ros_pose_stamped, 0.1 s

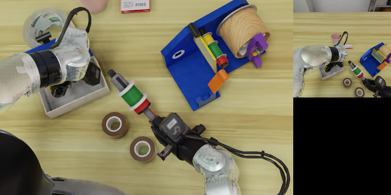R 202 -98 57, 55 68 -48, -75 66 6, 20. L 284 123 54, -17 45 -88, 99 7 -15, 36. Camera 1 -204 877, 30 15 -94, 6 -99 -14
right_pose: {position: {x: 0.2022, y: -0.0984, z: 0.0565}, orientation: {x: -0.342, y: 0.791, z: 0.236, w: 0.450}}
right_gripper: {position: 0.0198}
left_pose: {position: {x: 0.2843, y: 0.1233, z: 0.0537}, orientation: {x: -0.674, y: -0.696, z: -0.106, w: 0.222}}
left_gripper: {position: 0.0362}

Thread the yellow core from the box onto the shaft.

right_pose: {position: {x: 0.2020, y: -0.0983, z: 0.0565}, orientation: {x: -0.341, y: 0.791, z: 0.235, w: 0.450}}
right_gripper: {position: 0.0000}
left_pose: {position: {x: 0.2852, y: 0.1187, z: 0.0609}, orientation: {x: -0.700, y: -0.676, z: -0.091, w: 0.211}}
left_gripper: {position: 0.0329}
